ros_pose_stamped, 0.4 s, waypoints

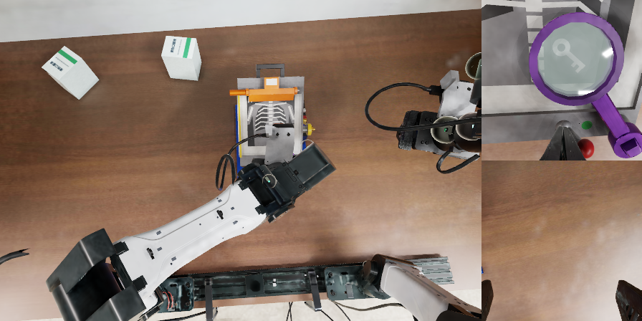R 267 -327 240, 34 -8 -94, -26 -97 -1, 80. L 266 -58 145, 56 -14 -81, -10 -99 10, 0. Camera 61 30 791, 31 -1 -95, -7 -100 -1
right_pose: {position: {x: 0.2669, y: -0.3275, z: 0.2401}, orientation: {x: 0.976, y: -0.129, z: 0.176, w: 0.019}}
right_gripper: {position: 0.0801}
left_pose: {position: {x: 0.2662, y: -0.0581, z: 0.1450}, orientation: {x: 0.952, y: -0.034, z: 0.298, w: 0.063}}
left_gripper: {position: 0.0000}

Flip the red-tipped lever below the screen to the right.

right_pose: {position: {x: 0.2668, y: -0.3273, z: 0.2403}, orientation: {x: 0.976, y: -0.129, z: 0.175, w: 0.019}}
right_gripper: {position: 0.0799}
left_pose: {position: {x: 0.2508, y: -0.0533, z: 0.1736}, orientation: {x: 0.949, y: -0.032, z: 0.304, w: 0.083}}
